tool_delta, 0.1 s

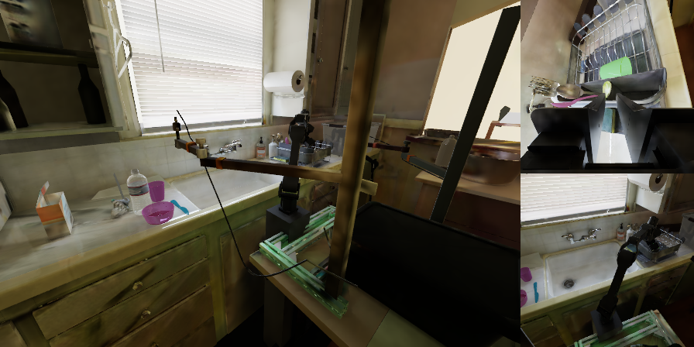R 285 271 1365, 15 69 71, 60 50 -62, 16. Camera 643, 0 35 94, 100 -1 0

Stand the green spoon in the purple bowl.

R501497512500500500507
